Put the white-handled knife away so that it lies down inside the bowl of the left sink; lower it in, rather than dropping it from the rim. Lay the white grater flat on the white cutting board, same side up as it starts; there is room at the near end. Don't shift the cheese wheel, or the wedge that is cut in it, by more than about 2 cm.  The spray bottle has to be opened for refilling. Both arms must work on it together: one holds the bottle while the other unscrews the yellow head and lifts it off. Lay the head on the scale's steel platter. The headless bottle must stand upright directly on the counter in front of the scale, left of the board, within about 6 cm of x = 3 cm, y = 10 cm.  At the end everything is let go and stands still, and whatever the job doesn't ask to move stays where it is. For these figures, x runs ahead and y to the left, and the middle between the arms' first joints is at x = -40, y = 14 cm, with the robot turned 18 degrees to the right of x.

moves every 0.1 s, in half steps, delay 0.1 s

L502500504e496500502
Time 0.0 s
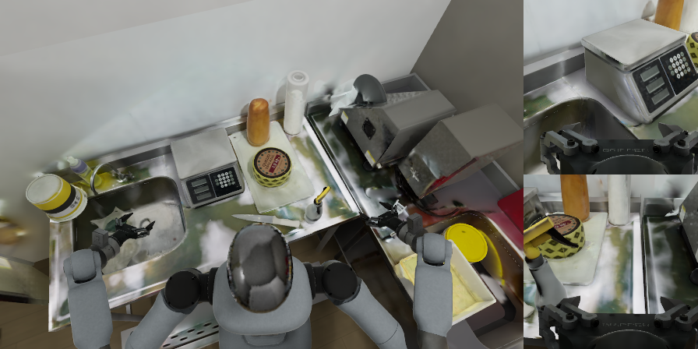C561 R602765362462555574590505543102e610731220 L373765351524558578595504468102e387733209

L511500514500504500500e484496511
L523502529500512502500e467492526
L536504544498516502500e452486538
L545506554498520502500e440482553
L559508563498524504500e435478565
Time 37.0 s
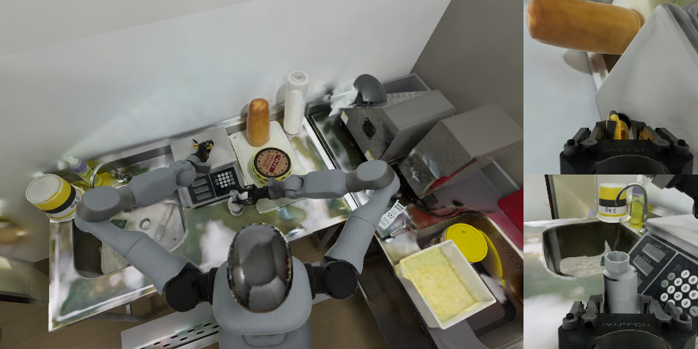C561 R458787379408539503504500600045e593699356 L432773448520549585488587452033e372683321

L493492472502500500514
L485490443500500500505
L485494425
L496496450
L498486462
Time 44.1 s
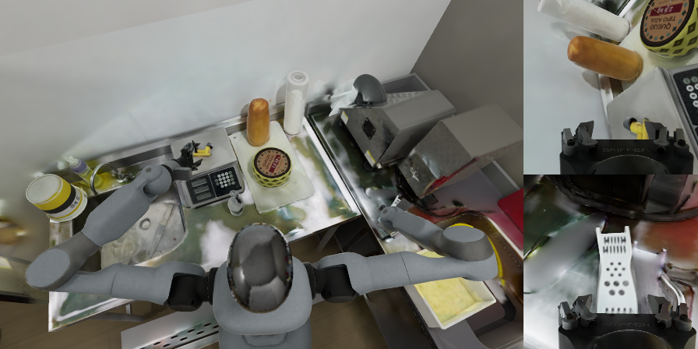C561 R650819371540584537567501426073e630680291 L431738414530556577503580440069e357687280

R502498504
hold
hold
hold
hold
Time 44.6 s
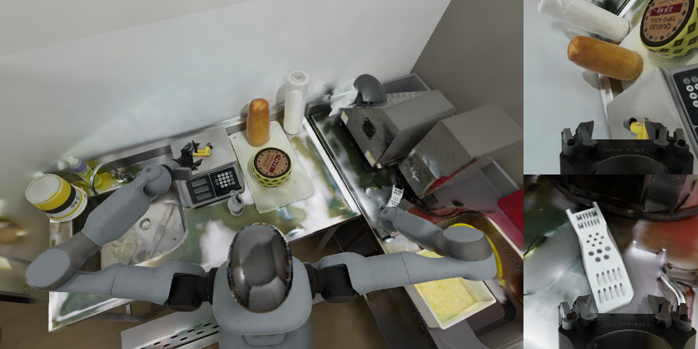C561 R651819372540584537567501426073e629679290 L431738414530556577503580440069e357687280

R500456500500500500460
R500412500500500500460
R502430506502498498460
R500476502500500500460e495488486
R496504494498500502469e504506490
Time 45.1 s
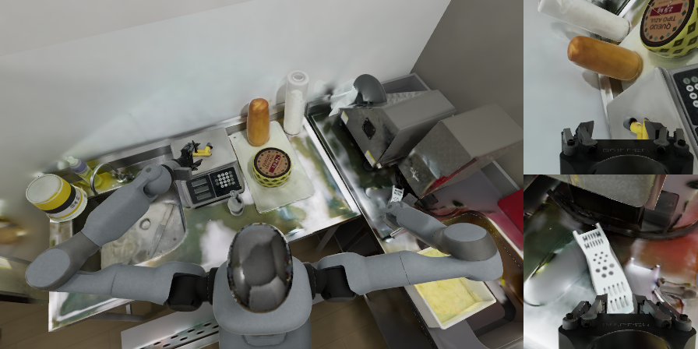C561 R651807372540583537567500426024e625671289 L431738414530556577503580440069e357687280

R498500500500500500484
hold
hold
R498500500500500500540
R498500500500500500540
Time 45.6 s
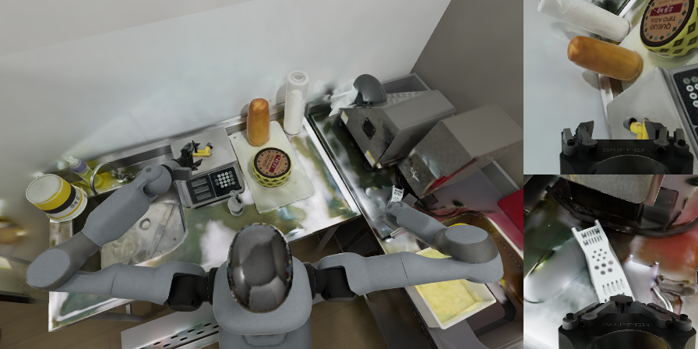C561 R651807372540584537567500426008e626672288 L431738414530556577503580440069e357687280

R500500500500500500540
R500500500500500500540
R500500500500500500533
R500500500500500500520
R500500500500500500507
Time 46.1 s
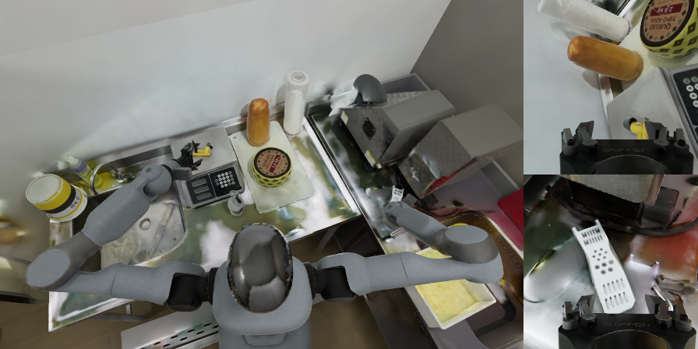C561 R651807372540584537567500426072e626672288 L431738414530556577503580440069e357687280

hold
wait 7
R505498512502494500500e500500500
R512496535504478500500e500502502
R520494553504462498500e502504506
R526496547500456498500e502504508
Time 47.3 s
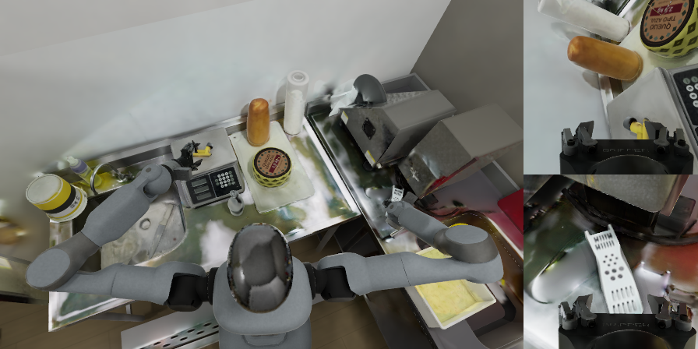C561 R651806378535583544576502435072e626672288 L431738414530556577503580440069e357687280

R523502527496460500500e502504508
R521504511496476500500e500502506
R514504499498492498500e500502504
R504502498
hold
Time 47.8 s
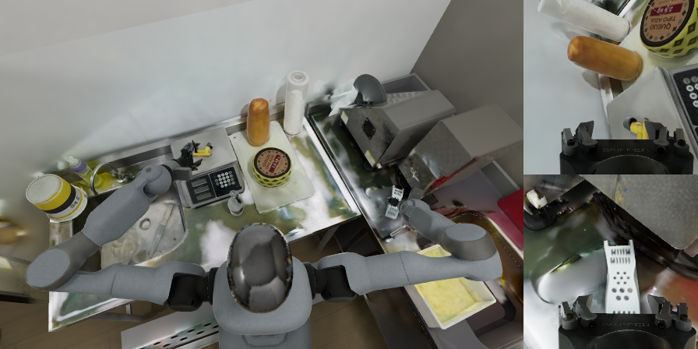C561 R654806383524583550590500456072e628675290 L431738414530556577503580440069e357687280

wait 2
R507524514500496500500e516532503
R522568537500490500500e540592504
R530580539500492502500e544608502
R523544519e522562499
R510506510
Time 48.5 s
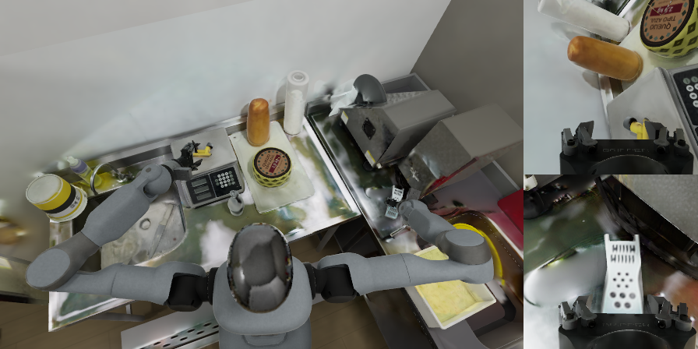C561 R658819388521584550592501460073e632687290 L431738414530556577503580440069e357687280

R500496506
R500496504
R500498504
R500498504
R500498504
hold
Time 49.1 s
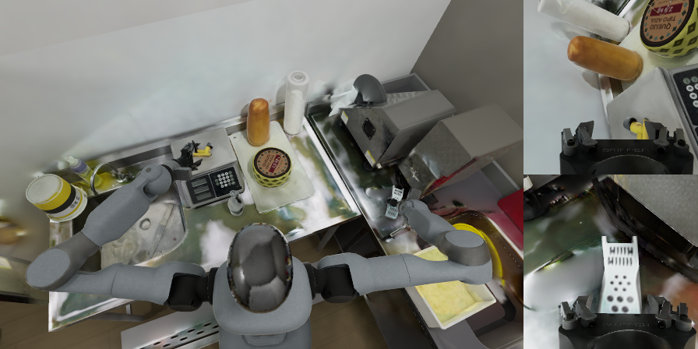C561 R658818388521584550592501460073e633688290 L431738414530556577503580440069e357687280

hold
R500500500500500500460
R500500500500500500460
R500500500500500500460
R500500500500500500460
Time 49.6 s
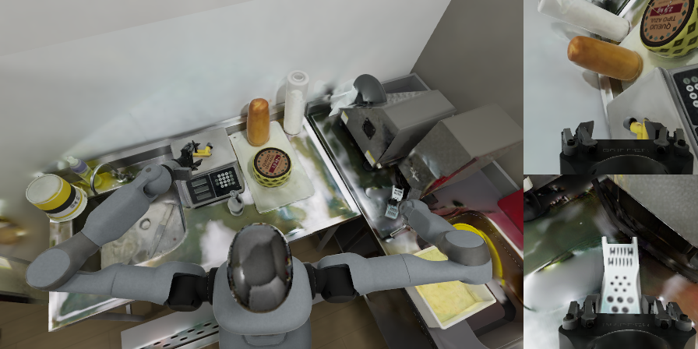C561 R658818389521584551592501460053e633688290 L431738414530556577503580440069e357687280

R500500500500500500460
R500500500500500500460
R488466495500496500490
R477432487500490500490
R455422478500480498490
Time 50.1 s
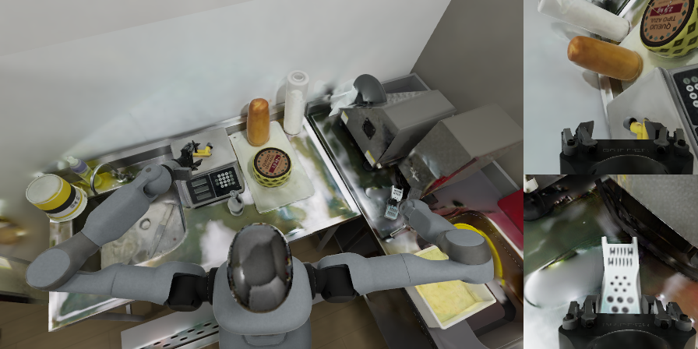C561 R655812388519584551593501464053e630682289 L431738414530556577503580440069e357687280

R438438465500472498490
R424448455498468500490
R428448455498470500490
R428444457500470500490
R428446457500472500490
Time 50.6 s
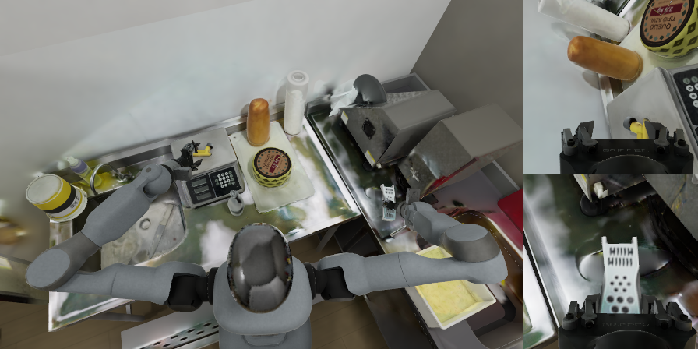C561 R637797378505584555600501490053e619662285 L431738414530556577503580440069e357687280

R428444457500472500490
R428444459500470500490
R430444459500470500490
R430444459500470500490
R459468474500484500490
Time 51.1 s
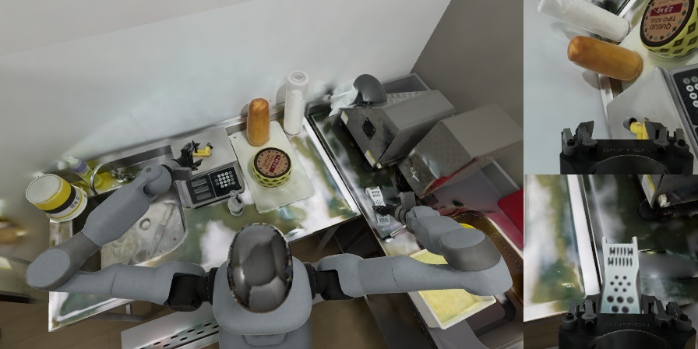C561 R620784369491584554599501516054e609650279 L431738414530556577503580440069e357687280

R490490492
hold
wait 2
R500498504500498498490e496496506
R503490518502490494490e493492520
R506482542501478488490e486488543
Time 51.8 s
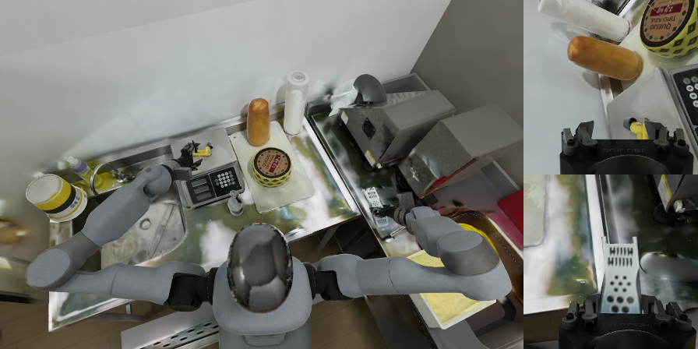C561 R617781368488584553597499523054e604646280 L431738414530556577503580440069e357687280

R503476564501468482490e481486565
R490476583501458478490e474486585
R466482596499446478490e469490604
R439494603497438480490e465500620
R411512606495432482490e462512630
